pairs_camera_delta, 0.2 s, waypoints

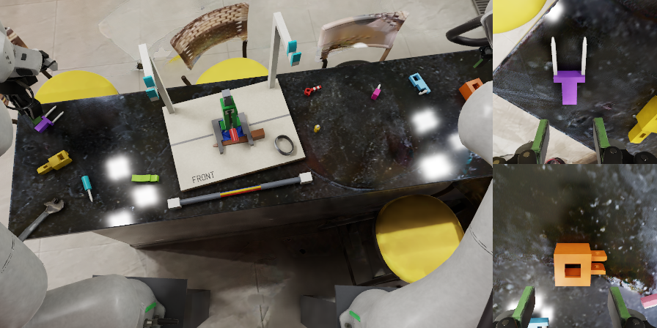R 659 -239 951, 0 32 95, 34 89 -31, 68. L -589 -134 943, -14 53 84, 83 53 -20, 41. Camera 917, -1 -32 -95

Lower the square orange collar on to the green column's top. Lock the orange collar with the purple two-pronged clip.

R: position x=+0 y=+0 z=+1 rotation rx=-0.1 ry=+0.0 rz=-0.1 grip=-1 | L: position x=+1 y=-1 z=+9 rotation rx=+1.1 ry=+0.9 rz=+1.4 grip=+1
